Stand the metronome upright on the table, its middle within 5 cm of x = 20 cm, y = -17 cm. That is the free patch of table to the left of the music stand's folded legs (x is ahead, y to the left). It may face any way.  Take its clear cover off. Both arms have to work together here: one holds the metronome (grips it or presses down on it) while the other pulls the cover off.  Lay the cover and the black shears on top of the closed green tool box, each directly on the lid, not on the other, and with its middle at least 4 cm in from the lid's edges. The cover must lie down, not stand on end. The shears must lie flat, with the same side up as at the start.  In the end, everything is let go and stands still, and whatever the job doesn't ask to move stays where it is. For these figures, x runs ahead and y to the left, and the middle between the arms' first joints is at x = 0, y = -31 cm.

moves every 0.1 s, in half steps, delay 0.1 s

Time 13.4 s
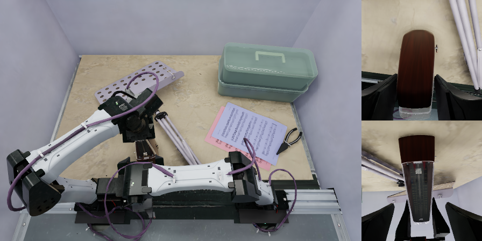C560 R464672312490584554401498485088 L462674335494593535599501515055

R516516501492498489500 L507512507
R516518501492498489500 L507512507
R516518501492498489500 L507512507
R516518501492498489500 L507512507
R516518501492498489500 L507512507
R516518501492498489500 L507512507
R516518501492498489500 L507512507
R514516500495498489500 L507512507
R512512499496498491500 L507512507
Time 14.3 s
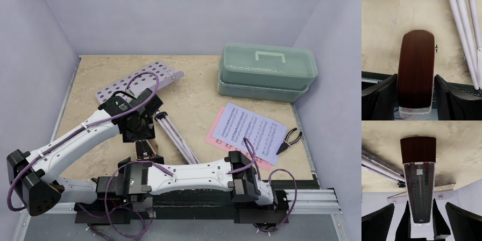C560 R465673312492585552401500485088 L462674335494593535599501515055

R508510497498498494500 L507512507
R506510498 L507512507
R504508499 L507512507
R504508499 L507512507
R504508499 L506512508
R504508499 L506512508
R504508499 L507512507
R504508499 L507512507
R504506499 L507512507
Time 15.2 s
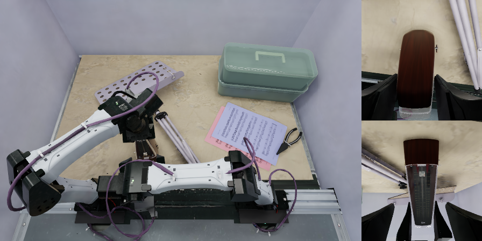C560 R466674312494586551401502484088 L462674335494593535599501515055

R502504499 L507512507
L507512507
L507512507
L507512507
R491506519 L507512507
R485510535 L507512507
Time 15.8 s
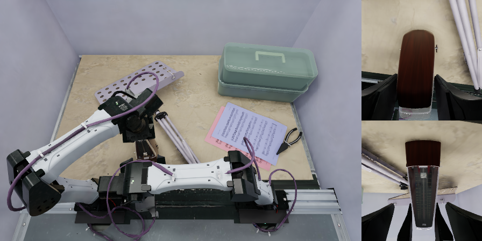C560 R466674312494586551401503484088 L462674335494593535599501515055

R483512539 L507512507
R482512540498500501495 L507512507
R479508532498498501495 L507512507
R477502526 L507512507
R474496523499498506500 L507512507
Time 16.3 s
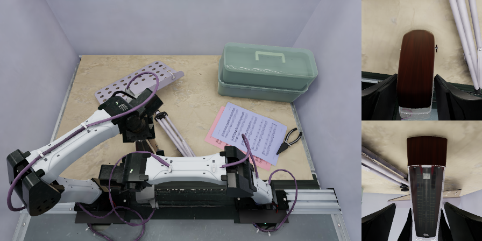C560 R466678319498587550401507485083 L462674335494593535599501515055

R477492519499498508500 L506512508
R477490516500498510500 L506512508
R480490517501498509500 L507512507
R480490517500498507500 L507512507
R482492520500500507500 L507512507
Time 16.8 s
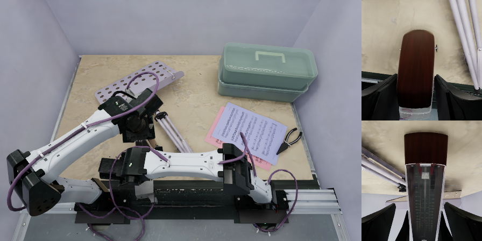C560 R465679323498587550401506484083 L462674335494593535599501515055

R482492515500500507500 L507512507
R482490510500500507460 L507512507
R481488504501500509460 L507512507
R484488502500500507460 L507512507
R492488503502502503460 L506512505
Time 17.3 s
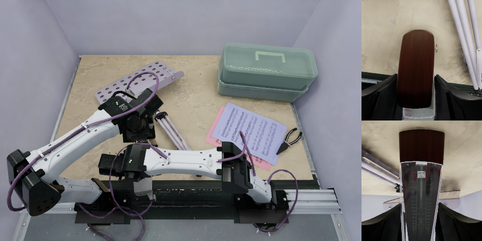C560 R463679324496587549402505483060 L462674335494593535599501515055

R493488505502502503460 L506512505
R492488503502502503460 L505512507
R494488502 L505512507
R495488503 L505512507
R495488503 L506512505
R493488505 L506512505
R493488505 L506512505
R493486505 L506512505
R495486503 L506512505
R495488503 L506512505
R494488502 L505512507
R492488503 L505512507
R494486502 L505512507
R495488503 L506512505
R493488505 L506512505
R493488505 L506512505
R495488503 L506512505
R494486502 L506512505
R494488502 L506512505
R495488503 L506512505
R493488505 L506512505
R493488505 L505512507
R493488505 L505512507
R495488503 L505512507
R494488502 L506512505
R494488502 L506512505
R494488502 L506512505
R495482493 L506512505
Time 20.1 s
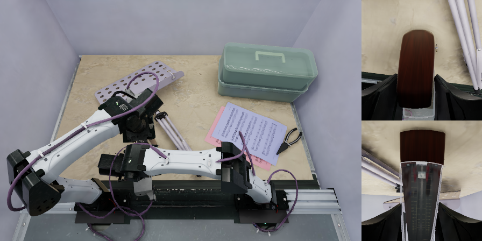C560 R463679324497587549402506483060 L462674335494593535599501515055

R497478482 L506512505
R505472465 L506512505
R512468455 L506512505
R522460441 L505512507
R533450440503500505490 L505512507
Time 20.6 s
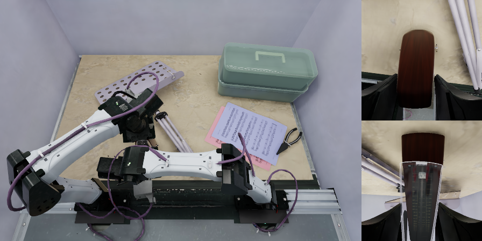C560 R464678319498588548402507483060 L462674335494593535599501515055

R559444456500516514490 L505512507
R586438473499530523490 L506512505
R575442489500532524490 L506512505
R577446492498536528490 L506512505
R579456494495542531490 L506512505
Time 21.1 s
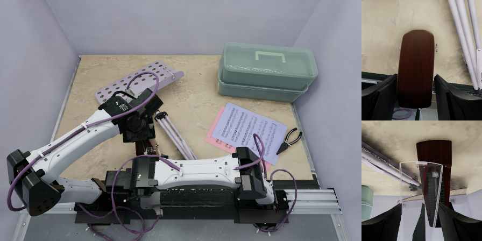C560 R474671314497588548400499494060 L462674335494593535599501515055

R564472494496534522490 L506512505
R564466497495538528490 L506512505
R568462499494542533490 L505512507
R587464505493548535490 L505512507504500502516
R591458507493550539490 L505512507504502502516
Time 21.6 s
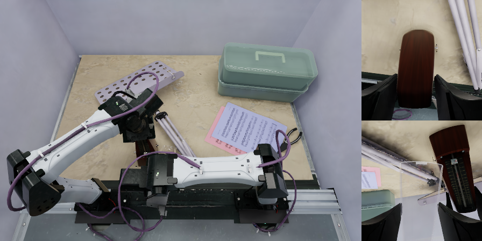C560 R488668313498588547402489516060 L462674335494593535599501515055

R588454517493552542490 L506506505504502502533
R585460523492554540490 L502498503501500502520
R581466529492554540490 L500496500501500502513
R580470530492554537490 L500496500
R579472535494552536490 L502476499
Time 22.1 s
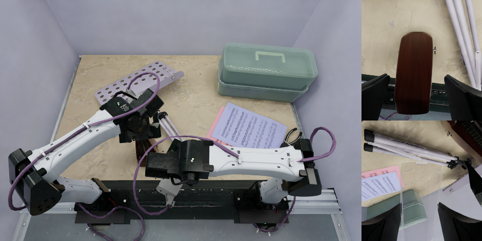C560 R505660319494589546416471545060 L463675336495593536599500515087

R575470538495552538490 L500456500
R573472541494550536490 L500426500
R570472544495548538490 L497408495
R545482529496534529490 L492430489497502507500
R538484530496532529490 L474436484495506511500
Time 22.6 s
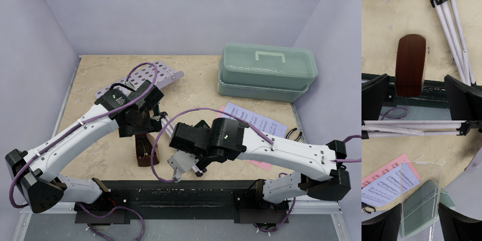C560 R521654329493588546441459569060 L465663338498592540599495515087

R534484535496532529490 L457438484494510512500
R526488530497528527490 L459442487495510511500
R534480542499532530490 L444440493499516508500
R532476541501532533490 L432446494499524508500
R524480537500528532490 L437454490499524508500
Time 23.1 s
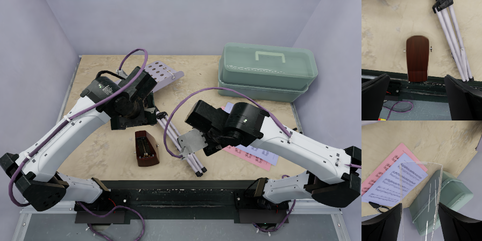C560 R529652336493589546459456580060 L459654340496592540599500512087

R527474549503532535490 L440444491502528503500
R525470556505534538490 L445442487504534502500
R513472547505526535490 L459452487503528500500
R515462556509528538490 L472466485500522500500
R511456561510530542490 L495480479497518500500
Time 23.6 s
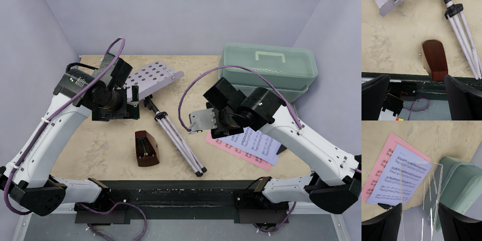C560 R539651345494589546483454587060 L448647342497590543600501504087

R504458554512524538490 L501486480497514500500
R512458565512530538490 L505486482499512498500
R508464570512530538490 L503486483500510497500
R500468563510524535490 L503486483500510497500
R507468576513528535490 L503486483500508497500
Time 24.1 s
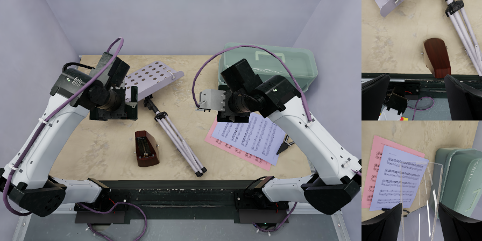C560 R547647355491587548509452587060 L448647341498591542600502500087

R505466580512528538490 L504486485500508497500
R499466569513524535490 L501486484500508497500
R505464580515530536490 L501486484500508497500
R504464583516530537490 L502486486500508497500
R497466573517524535490 L504486485500508497500
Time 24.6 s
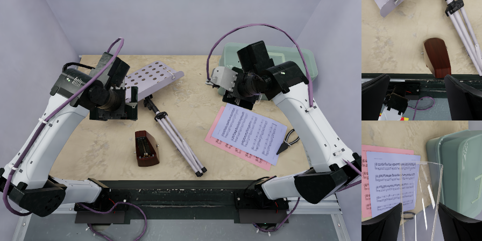C560 R552645365489586550531455584060 L448647341498591542600502500087

R503466584518530536490 L504486485500508497500
R503466588519532538490 L504486485500506497500
R498462577519526533490 L504486485500506497500
R503464588520530535490 L502486486500506497500
R506464591521532537490 L501486484500506497500
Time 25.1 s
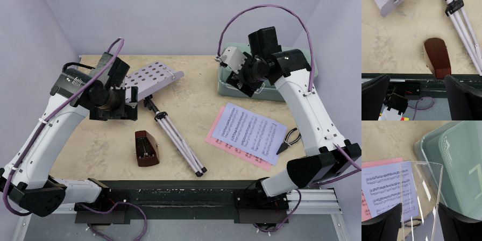C560 R558645377489583554553459574060 L448647341498591542600502500087

R498464580521524534490 L501486484500506497500
R503466588523530536490 L504486485500506497500
R502466594524532537490 L502486486500506497500
R496462581523526533490 L501486484500506497500
R501464592524530534490 L501486484500506497500
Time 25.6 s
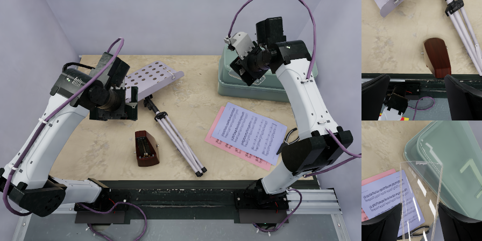C560 R562645389489580559572465560060 L448647341498591542600502500087

R502468594525532536490 L504486485500506497500
R503466608529538541490 L504486485500506497500
R508472616530542543490 L501486484500506497500
R506474616531544544490 L501486484500506497500
R501472609533542543490 L501486484500506497500
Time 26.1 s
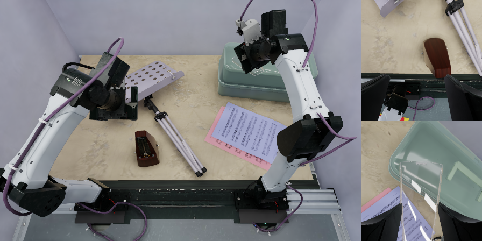C560 R566648403491576565589477540060 L448647341498591542600502500087

R496464588531532534490 L502486486500506497500
R495460579532528531490 L502486486500506497500
R497456573531526527490 L501486484500506497500
R501458570532524524490 L504486485500506497500
R503460567529522521490 L504486485500506497500
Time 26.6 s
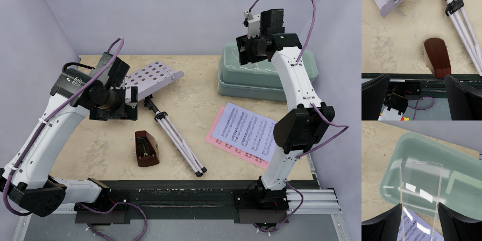C560 R566651413491571570597489523060 L448647341498591542600502500087

R501460558527518518490 L502486486500506497500
R501460553528516515490 L501486484500506497500
R500458552526514513490 L501486484500506497500
R501458550528514512490 L502486486500506497500
R501464550526514513490 L502486486500506497500
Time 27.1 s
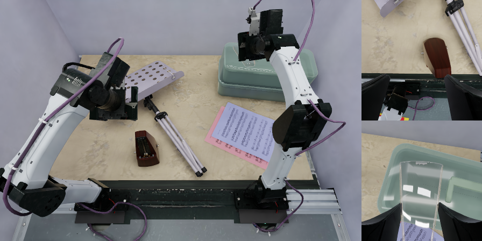C560 R566652417493568573599495514060 L448647341498591542600502500087

R502464548525512512490 L502486486500506497500
R502466540524510510490 L504486485500506497500
R501468533520506508490 L504486485500506497500
R501468529519506506490 L502486486500506497500
R501470526518504505490 L501486487500506497500
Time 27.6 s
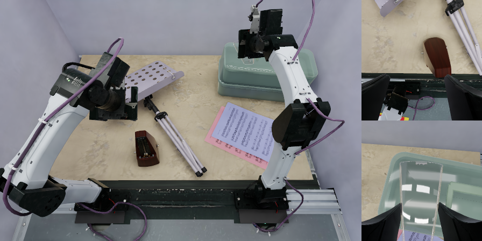C560 R566651420494565575599498510060 L448647341498591542600502500087

R500470527518504505490 L501486487500506497500
R501470526517502503490 L501486487500506497500
R501470526517502503490 L501486487
R501470526517502503490 L502486489
R501468526518502502490 L502488489
R501468526518502502490 L502488489
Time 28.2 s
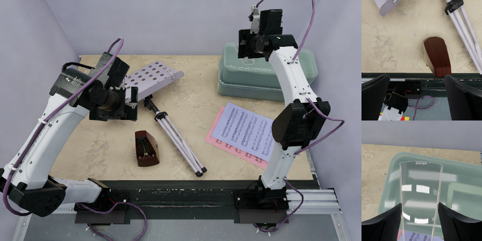C560 R566652420494566575600498509060 L448647341499591541600502499087

R498468526518502502490 L502488489
R500468524518502502490 L502488489
R500468524518502502490 L502488489
R498468526520502503490 L500488490
R498468526517502503490 L500492493
R500468524517502503490 L501496494
R500470524517502503490
R499468523517502503490
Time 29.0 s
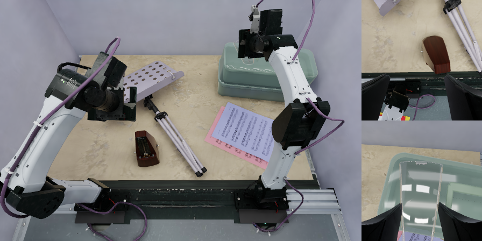C560 R566651420494565576600498509060 L448645339501591542600501497087

R499468523517502503490
R499468523517502503490
R499468523517502503490
R499468523517502503490
R499470523517502503490
R499472520514502502490
R500478514511502502490
R501482509508502501490
R501484509508500501490
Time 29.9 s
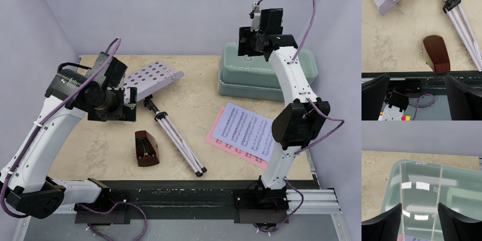C560 R566650422494562578600499509060 L448645339501591542600501497087

R500486507507500500490
R502486506506500501490
R501488504
R501488504
R498494501
R497498500
R498500497
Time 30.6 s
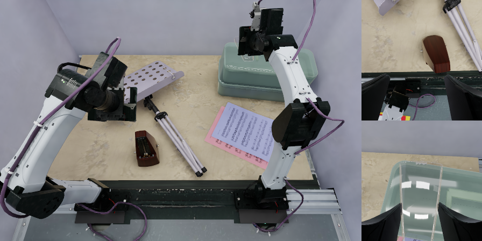C560 R566649423494561579600499508060 L448645339501591542600500497087

R497506495
R495502493
R497492495507500500490
R497486495510500500490
R495482493510500500490
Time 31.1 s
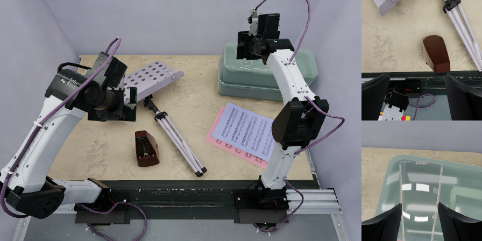C560 R566656422494563577600499508060 L448645339501591542600500497087

R495480493510500500490
R495476493510500500490
R494480492510500500490
R494484492510498500490
R494490492508498501490
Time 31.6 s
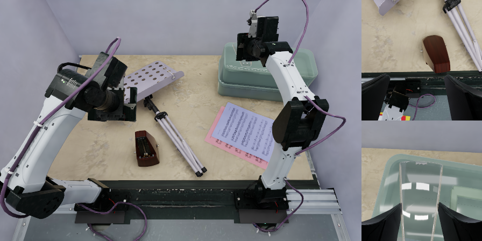C560 R566657423495562578600499508060 L448645339501591542600501497087

R496496491
R493498490
R493504490
R495510489
R494512487
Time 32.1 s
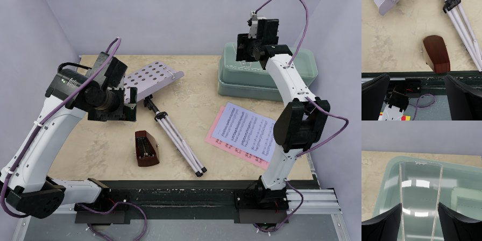C560 R566657423494559581600499508060 L448645339501591542600501497087

R492518486
R494524485
R494528485
R494526485493498500490
R494528485492498499490
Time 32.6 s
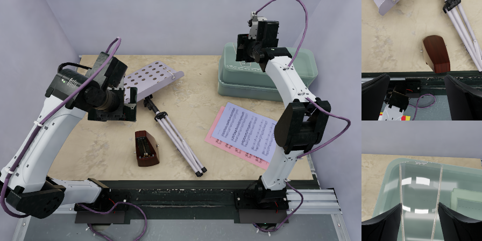C560 R566657424494556583600499508060 L448645339501591542600501497087

R493528483490498500490
R493528483490498500490
R495526482490498500490
R495528482490498500490
R495528482490498500490
R493528483490498500490
R493526483490498500490
R493528483490498500490
R493528483490498500490
R495528482490498500490
R495526482490498500490
R495528482490498500490
R493528483490498500490
R493528483490498500490
R493528483490498500490
R495528482490498500490
R495526482490498500490
R496526483490500500490
R496526483490500500490
R496526483490500500490
R498528484490500500490
R498528484490500500490
R498528484490500500490
R498528484490500500524
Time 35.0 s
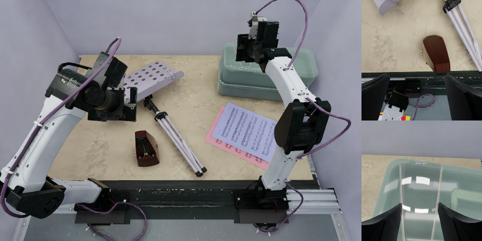C560 R566657424494556583600499508060 L448645339501591542600501497087

R497528482490500500524
R498526484490500500523
R500526483489500498500
R500526483487500499500
R500526483487500499500
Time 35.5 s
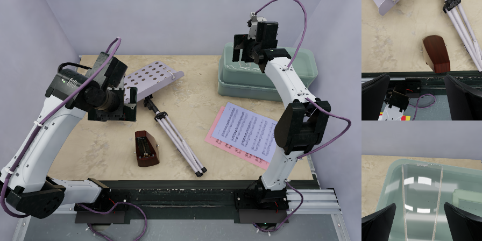C560 R566657424494555583600499508083 L448645339501591542600501497087

R500526483487500499500
R499500478490500500500
R500474476492500499500
R504434471494500499500
R506396467497500500500
R517390451506506501500
R527400437510512500500
R536432423506518501500
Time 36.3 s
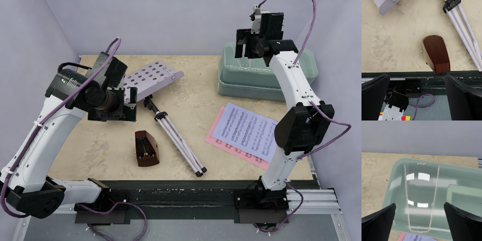C560 R566648418495559581600499507083 L448645339501591542600501497087

R545452415506522501500
R552466417506526501500
R552480414504528502500
R541476444507522500500
R540476445508522501500
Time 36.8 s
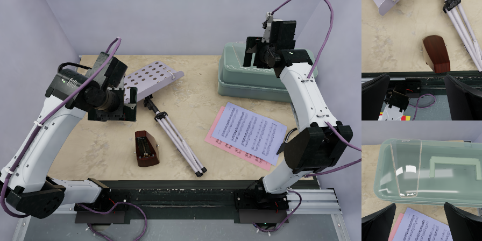C560 R574646400505562578600499494083 L448645339501591542600501497087

R542480441508522501500
R549488427506524501500
R540476445510520500500
R541476447512522499500
R541488444509522499500
